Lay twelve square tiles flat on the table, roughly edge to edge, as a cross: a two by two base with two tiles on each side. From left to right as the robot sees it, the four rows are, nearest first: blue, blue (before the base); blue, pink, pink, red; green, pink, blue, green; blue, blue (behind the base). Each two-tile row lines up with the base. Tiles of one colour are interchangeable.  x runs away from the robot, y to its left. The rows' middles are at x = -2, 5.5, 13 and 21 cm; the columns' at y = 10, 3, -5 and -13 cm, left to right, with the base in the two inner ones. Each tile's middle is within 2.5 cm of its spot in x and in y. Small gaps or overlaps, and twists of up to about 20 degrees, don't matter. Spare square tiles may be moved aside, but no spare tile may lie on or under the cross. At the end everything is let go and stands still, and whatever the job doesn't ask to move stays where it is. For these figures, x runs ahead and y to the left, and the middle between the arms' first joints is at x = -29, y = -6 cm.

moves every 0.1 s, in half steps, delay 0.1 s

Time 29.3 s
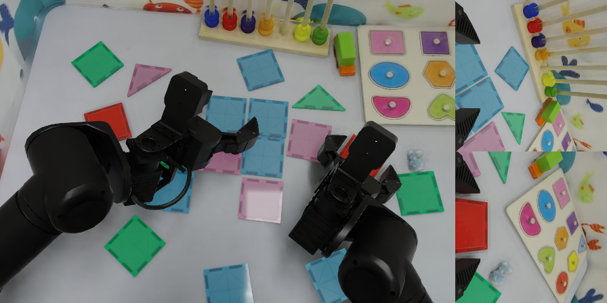C570 R564689317544567560580500440088e581656209 L503678335543563565583500444087e409644242

R500504500498500500493e485504493
R500502500500502500478
R500500500500502500481
R498490498500500500487
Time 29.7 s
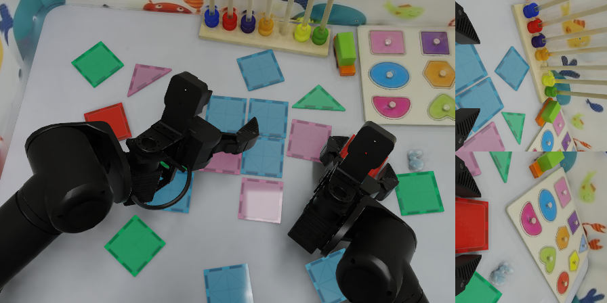C570 R564690317545567560580500440077e579657209 L503678335543563565583500444087e409644242

R500480498500500500492
R485458487500490500483
R468442479500482500483
R437456456502466500483
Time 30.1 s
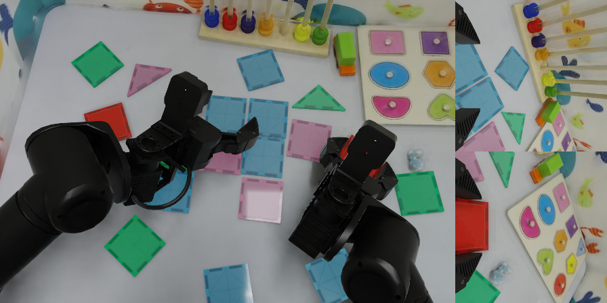C570 R561685315542567561583499444074e580657208 L503678335543563565583500444087e409644242

R411482436502452500490e526494437
R402504421500446500490e529492429
R404508421498448502490
R432514440498462500490
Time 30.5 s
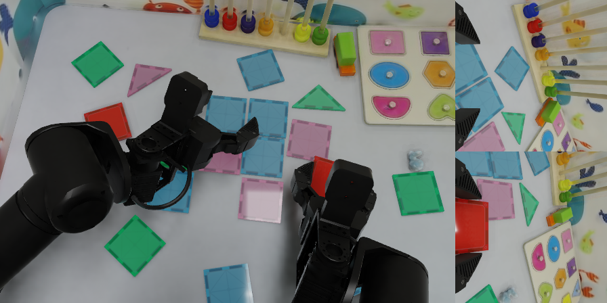C570 R544681303519567572597500474074e586655199 L503678335543563565583500444087e409644242

R456516462500476500490
R480510484500490498490e500498482
R493502495e491502487
hold
